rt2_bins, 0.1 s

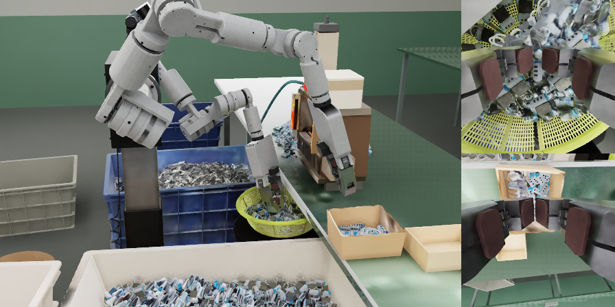R 595 -517 177, 34 8 -94, -1 100 8, 17. L 501 -75 -93, 25 -17 -95, -60 -80 -1, 17. Camera 84 -1769 769, 13 93 -34, 99 -14 0

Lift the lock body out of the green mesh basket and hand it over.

0 128 128 128 128 128 128 213 127 129 131 128 128 128 213
